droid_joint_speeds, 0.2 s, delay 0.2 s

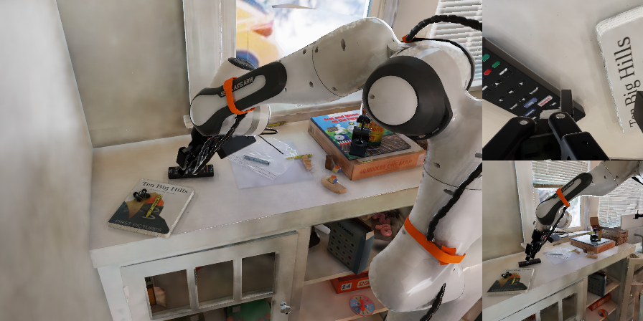R joints -18 7 29 -122 21 149 -23, 631 138 69, 31 29 -91, -30 93 20, 48. Camera -165 555 714, 66 -49 -57, -60 -80 0

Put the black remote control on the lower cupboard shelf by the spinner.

[-0.23, 0.10, 0.00, 0.14, 0.50, -0.25, -1.27, 0.35]
